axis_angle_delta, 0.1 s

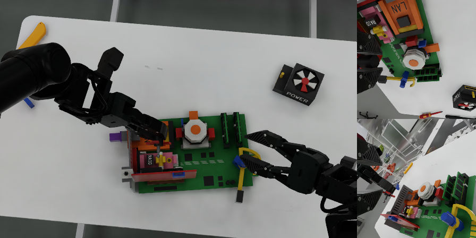R 376 -91 233, 39 81 -44, -83 10 -54, 41. L 410 115 151, -13 -70 -70, -2 -71 71, 22. Camera 128 38 1158, 31 3 -95, 10 -99 0

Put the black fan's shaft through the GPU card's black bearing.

right position: 0.0 0.0 0.0; rotation: 0.25 -0.67 -0.70 0.1; gripper: 4.2
left position: 0.7 -2.5 -1.5; rotation: -0.08 0.69 0.72 5.3; gripper: 1.0
